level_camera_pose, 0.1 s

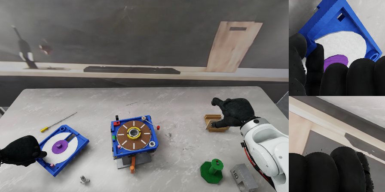R 299 486 392, -36 85 38, -16 34 -92, 67, tips -23 -108 192, -6 -194 204, 2 -129 114, 45 -151 89, 21 -128 75. L -439 644 282, 0 100 -1, 53 1 85, 8, tips -14 153 199, -16 159 187, -16 130 115, -2 131 104, 11 127 98. Camera 711, 0 70 72, 100 -1 0
R575622348464585538484534408067t500500500i500500500m500500500r500500500l500500500 L390661321500600499553501585008t500500500i500500500m500500500r500500500l500500500

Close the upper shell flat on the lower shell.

R575622348464585538484534408069 L390661321500600500553500585000
